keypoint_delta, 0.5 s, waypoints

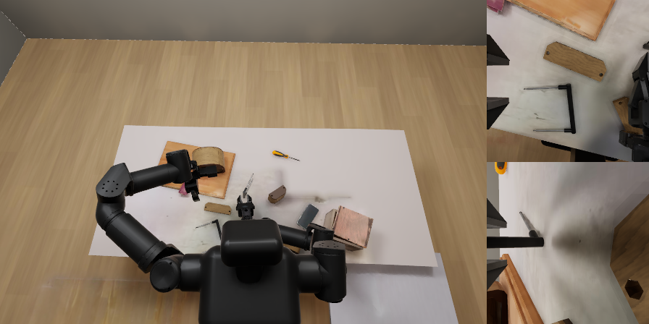R -20 1308 360, -8 60 80, -100 -2 -8, 33. L -248 1153 329, 7 94 -34, 21 -35 -91, 34. Camera 1375, -2 92 40, 100 2 0

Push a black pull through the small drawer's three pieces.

R500521525494500501503500501 L500500500499502504501498496
